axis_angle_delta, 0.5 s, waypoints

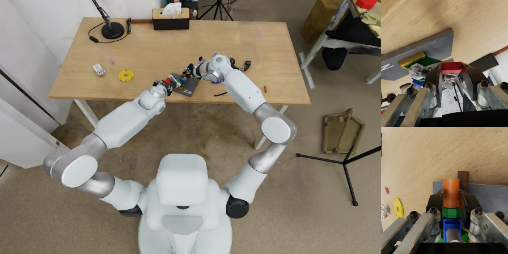R 646 6 45, 50 52 -69, -27 -66 -70, 20. L 567 97 63, 82 -11 -56, 36 86 36, 25. Camera -131 -18 877, 48 -1 -88, 0 -100 1

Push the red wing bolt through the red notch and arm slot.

right rotation: 0.91 0.15 0.38 0.1; gripper: 0.8
left position: 0.2 0.0 -0.1; rotation: -0.92 0.38 -0.02 22.9; gripper: 1.4
